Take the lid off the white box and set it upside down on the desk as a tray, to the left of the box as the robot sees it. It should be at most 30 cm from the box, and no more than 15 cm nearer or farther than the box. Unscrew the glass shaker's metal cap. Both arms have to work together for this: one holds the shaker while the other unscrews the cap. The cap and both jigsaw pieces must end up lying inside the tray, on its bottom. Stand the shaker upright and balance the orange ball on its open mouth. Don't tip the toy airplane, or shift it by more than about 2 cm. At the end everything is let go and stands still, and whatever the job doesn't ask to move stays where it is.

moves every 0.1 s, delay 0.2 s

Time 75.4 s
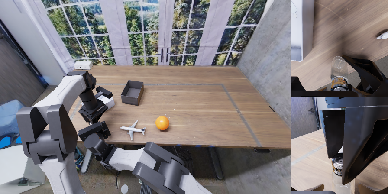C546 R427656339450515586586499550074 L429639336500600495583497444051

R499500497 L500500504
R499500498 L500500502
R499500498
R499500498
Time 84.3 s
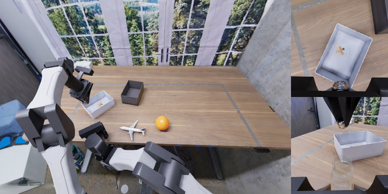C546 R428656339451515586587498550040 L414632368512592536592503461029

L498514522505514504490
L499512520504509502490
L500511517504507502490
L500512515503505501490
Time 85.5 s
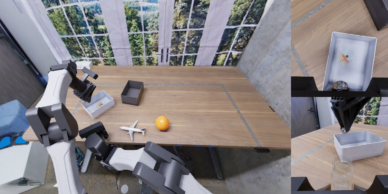C546 R428656339451515586587498550040 L413637376516591539581511443029

hold
hold
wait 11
R500500500500500500535
R500499500500500500535
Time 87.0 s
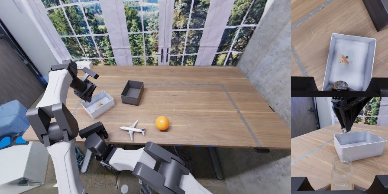C546 R428656339451515586587498550039 L413637376516591539581511442029

R499498500500500501526
R498493501501500503500
R499490498501499504500 L500499498500501500490
R501489494501499503500 L500500498499502500490
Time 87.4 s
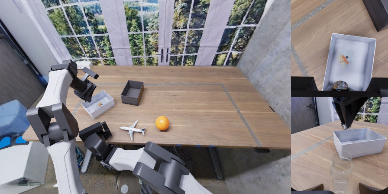C546 R429658339451518586587496550075 L413637376516591539581511442029

R507488484500498501500 L503503497498506500490
R513485477500497500500 L505506495497509501490
R505474464504487497500 L508515496496511500490
R491465454508476495500 L510523497494512500490
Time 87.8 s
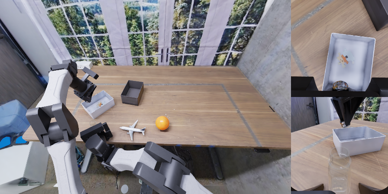C546 R431659338452520585587496550074 L413637376516591539580511441029

R512470460511465486500 L510534496492510498490
R540477470512458478500 L508545495489507497490
R566477492506464475500 L505548494489504497490
R579473517499473476500 L503547494489503497490
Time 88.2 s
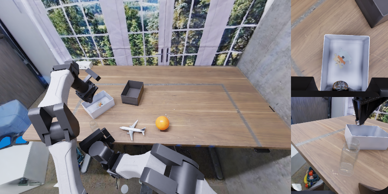C546 R436658324437528572571484569074 L415640376519592535574510434029

R580467531489488478500 L503538494491502498490
R579471526481497477500 L503534494492502498490
R577478513472505477500 L503528494493502498490
R577480506467511477500 L503525495494502498490
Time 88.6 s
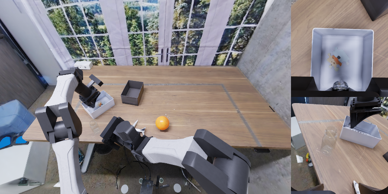C546 R462649332433546558552474581074 L416650375521594528574503432029

R582480495464517478500 L503522495494502498490
R589479489462524479500 L502520495495501499490
R591479484462528480500 L502517496496501499490
R588480481463530482500 L502514497497501499490
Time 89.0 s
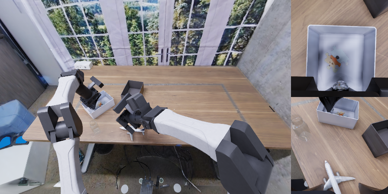C546 R483640340451572550559484579074 L416653374522594525573501432029

R579494487466530484500 L502514497497501499514
R572511492466530484500 L502514497497501499511
R560526496470526486500 L502514497497501499508
R548530501475522488500 L502513498497501499495
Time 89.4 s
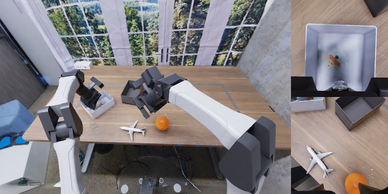C546 R506626343473588539578497562074 L416653374522594525573501432037

R534525500483515491500 L501505499499501500500
R521518503489511494500 L501495501501501500500
R512511502494507496500 L500474504506501501500
R507507503498504498500 L499458506509500502500
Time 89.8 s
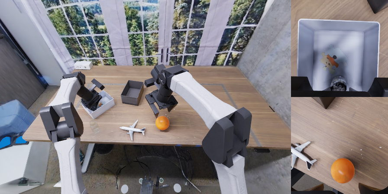C546 R519633344488597521589501546074 L416656373523595522573498432038

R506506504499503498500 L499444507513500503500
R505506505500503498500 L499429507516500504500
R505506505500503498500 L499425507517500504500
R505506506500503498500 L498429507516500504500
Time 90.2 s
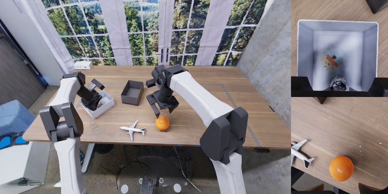C546 R520634344490598518590501544074 L416655373523595523573499431038

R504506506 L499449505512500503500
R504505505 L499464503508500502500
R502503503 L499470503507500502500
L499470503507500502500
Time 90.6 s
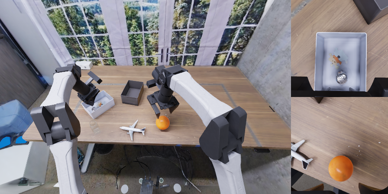C546 R521635344491598517591500542074 L416643374521593532572507431038

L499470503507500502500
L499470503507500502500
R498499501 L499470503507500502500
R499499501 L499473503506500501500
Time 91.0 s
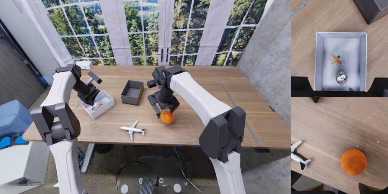C546 R522635345493598517591500541074 L416642374521593532572507431038

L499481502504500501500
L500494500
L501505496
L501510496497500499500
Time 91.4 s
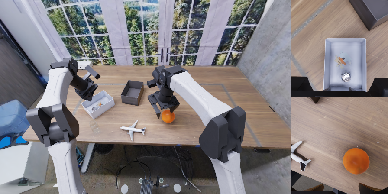C546 R522635345492598518591500541074 L416633376519590539572515432038

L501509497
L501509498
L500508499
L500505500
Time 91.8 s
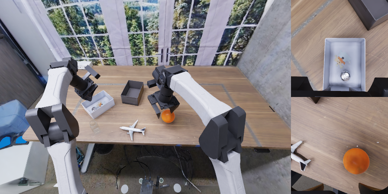C546 R522635345492598518591500541074 L416634375519590538572514432038

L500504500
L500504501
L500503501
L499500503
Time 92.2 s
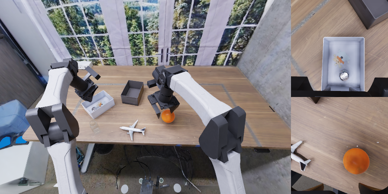C546 R522635345492598518591500541074 L416635375519591537572512432038

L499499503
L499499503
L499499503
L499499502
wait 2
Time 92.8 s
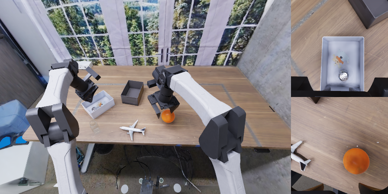C546 R522635345492598518591500541074 L416635375520591537572512432038

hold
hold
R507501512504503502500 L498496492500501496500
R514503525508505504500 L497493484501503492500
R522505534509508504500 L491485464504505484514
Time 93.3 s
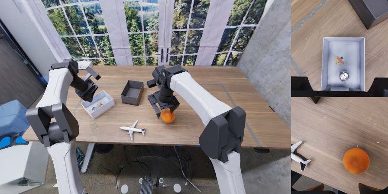C546 R522635345492598518591500541074 L416635375520591537572512432038

R528506536508509503500 L482475448508505478514
R520503526506506502500 L473470437514501476517
R508504515503503502500 L472470435519499477510
R499502507 L478480432521496479517
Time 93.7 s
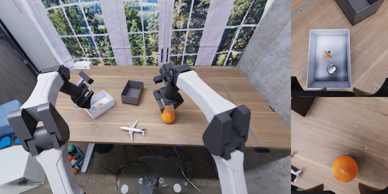C546 R529636354491596526594500533074 L414635362536586536571499429055

R496500504 L483488432522493481509
R496499503 L484493435522489485505
R496499503 L482493439522486490500
R497499502 L484492451519486495500
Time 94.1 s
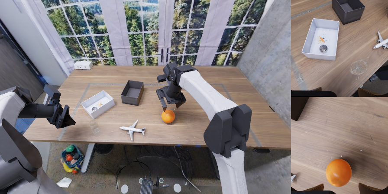C546 R531637356492596527595500531074 L406630335549569553578492437075

R498499502 L486493460516487498500
R498500501 L491494475512491500500
L494497483508494500500
L497498493505497500500
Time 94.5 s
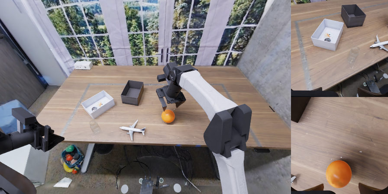C546 R531637357491596528595500531074 L401629316542555572587495452073

R499501498 L498499497503499500500
R499501498 L499499498
R499501498 L499500498
R499501498 L499500498
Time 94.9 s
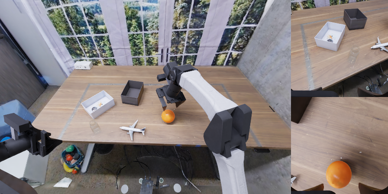C546 R531637357491595529595500531074 L401629314540552576589498454073

R499501498 L499500497
L499500497
L500500498
hold
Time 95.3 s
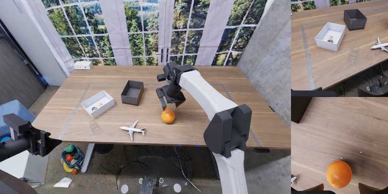C546 R530637357491595528595500531074 L400628314540551576589499454073

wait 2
R501504499
R500507499498500499500
R499513498497500498500
R499517498496500498500
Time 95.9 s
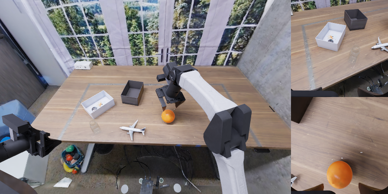C546 R530637357491595528595500531074 L400628313540551576589499455073

R498520498495500497500
R500521498495500497500
R501520498495501497500
R502516499496501498500
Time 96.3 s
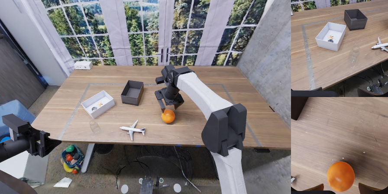C546 R529641356492597525595500532074 L400628313540551576589499455073

R503515499496501498500
R503515499496501498500
R503514499497501498500
R503512499497501498500
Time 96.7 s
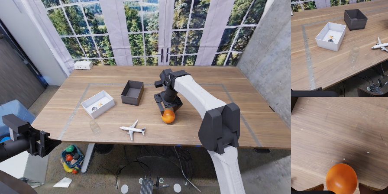C546 R529647356493598520595500532074 L400628313540551576589499455073

R503508499
R503507499
R503506499
R503505499
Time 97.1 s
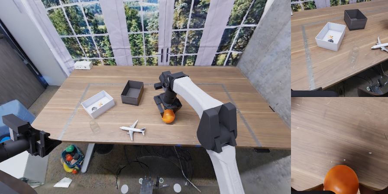C546 R529650356494598518595500532074 L400628313540551576589499455073

R503505499
R503504499
R503504499499501499495
R503504499499501499495
R502503499499501499495
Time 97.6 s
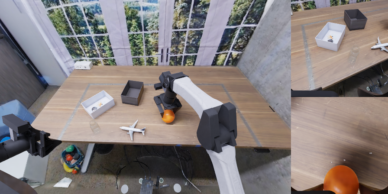C546 R529650355494598518595500532074 L400628313540551576589498455073

R502503500499501499507
R502503499
R502503499
R501503499
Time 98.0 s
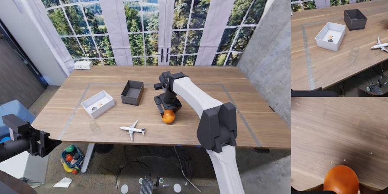C546 R529650355494598518595500532073 L400628313540551576589498455073

R501503499
R501503499
R501498500500500500500
R500492500501500500500
R500489500502500500500
R500486501503500501500
R500486501
R500486501
R500486501
R500487501
R500486501
R500486501
R500487501
R500487501
R500487500
R500488501
R500488501
R500489500
R500490500
R500494500
hold
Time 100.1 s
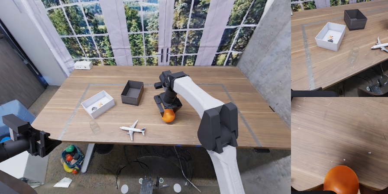C546 R529648356493598519595500532073 L400628313540551576589498455073

R500503499
R500503499
R500503499
R500503499
R501503500
R500503500
R500503500
R500503500
R500502500
R500502500
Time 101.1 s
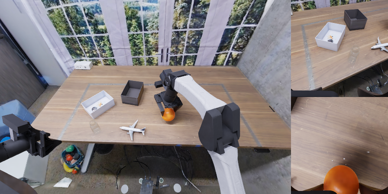C546 R529647356493598520595500532073 L400628313540551576589498455073

R500499504502500500500
R500495507504500500500
R490484520514498500500
R481474532523496501500
R462464537532493504500
R445456536537489506500
R435451531539488509500
R431449531539488512500
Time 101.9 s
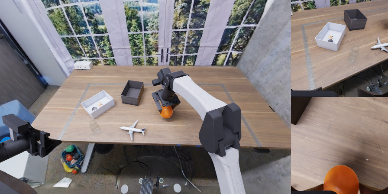C546 R524644360492594534594495534073 L400628313540551576589498455073

R434451528537489514500
R437451526536490515500
R439450519534490516500
R439448514532489518500
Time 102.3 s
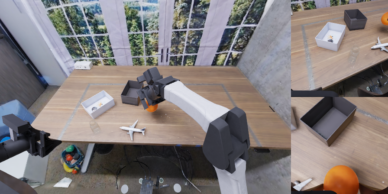C546 R503634363477578558589493545073 L400628313540551576589498455073

R436445506530488519500
R435443500529487520500
R435445493527487520500
R436448488525486520500
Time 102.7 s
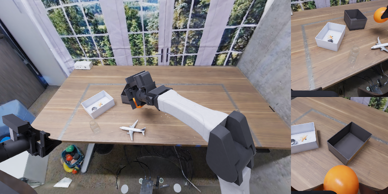C546 R485627364461559570585495552073 L400628313540551576589498455073

R437453482523485520500
R438457478520485519500
R439463473518484518500
R439466470516484517500
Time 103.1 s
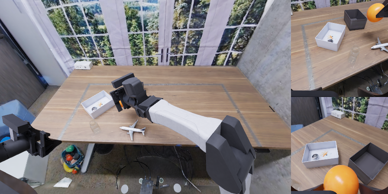C546 R466620359444540573579497562073 L400628313540551576589498455073

R441478468513484515500
R443491467509485512500
R449505470506486508500
R454520474504488505500
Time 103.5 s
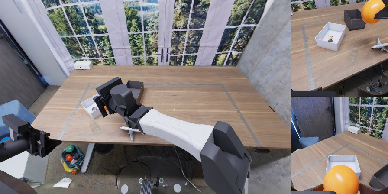C546 R449612348430522568569499572073 L400628313540551576589498455073

R462526480502490502500
R469523485501492502500
R477514490502494502500
R481504494503495504500
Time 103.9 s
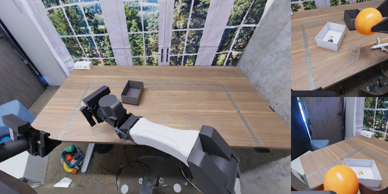C546 R437616339422519560561500579073 L400628313540551576589498455073

R485498497503496505500
R487497499503496504500
R488498499503496504500
R488499499503497503500
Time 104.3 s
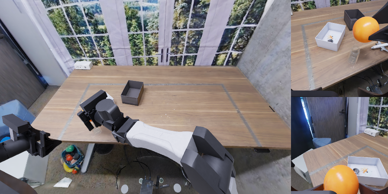C546 R434619337421519559560500580073 L400628313540551576589498455073

R488499499502497503500
R489499499502497503500
R490500499502497503500
R493500498502498502500
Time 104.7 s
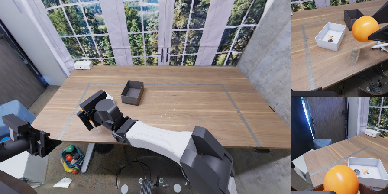C546 R433619338421518558559500581073 L400628313540551576589498455073

R496498499
R498497500
R500497501
R501498501
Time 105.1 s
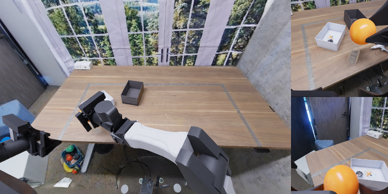C546 R431619337419516556557501582073 L400628313540551576589498455073

hold
R502501501
R502501501
R502501501
R501501501
R501501501
hold
hold
R501501501
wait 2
R502501501
R503501502
R504501503
R504501503
R504501502
R503501502
R503501502
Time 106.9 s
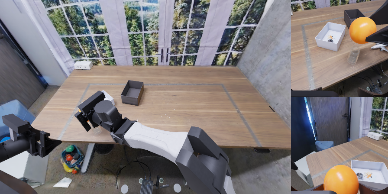C546 R431618337419515556557500582073 L400628313540551576589498455073

R504501502
R504501502
R504501502
R504501502
R504501502
R503501501
R502501499
R501501498
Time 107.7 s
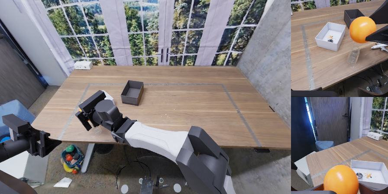C546 R431618338419515556557500582073 L400628313540551576589498455073

R501502498
R501501498
R501502498
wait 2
R500498499
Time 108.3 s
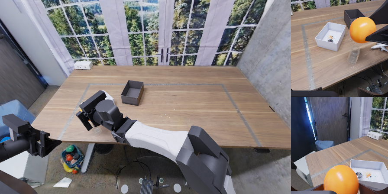C546 R431619338419515556557500582073 L400628313540551576589498455073

R500496500
R499496499
R499497499
R499497499
R500496499
R499497499
R500497499
R500497500
R498497499
R496497498
R496497498
R497497500
R498497501
R498497501
R498497501
R498497501
R498497501
R498497501
R498496501
R498497501
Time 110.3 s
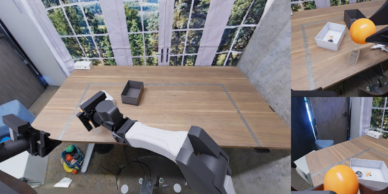C546 R432620338419516556557500582073 L400628313540551576589498455073

hold
R499502500
R500504500
R500504500
